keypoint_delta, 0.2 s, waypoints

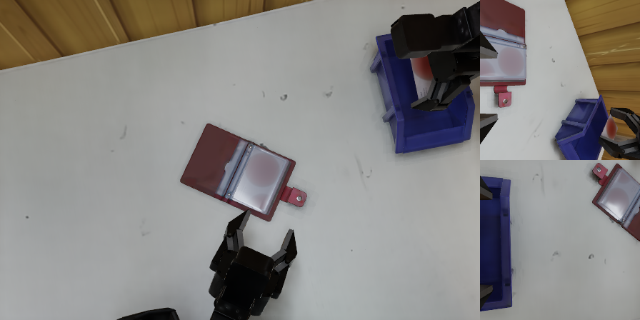R 253 847 286, -34 94 -6, -17 0 98, 85. L 38 860 61, 34 54 77, 91 0 -41, 59. Camera 954, 0 98 19, 100 0 0

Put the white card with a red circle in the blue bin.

R505499503499500510500500489 L500495501504498501495498504
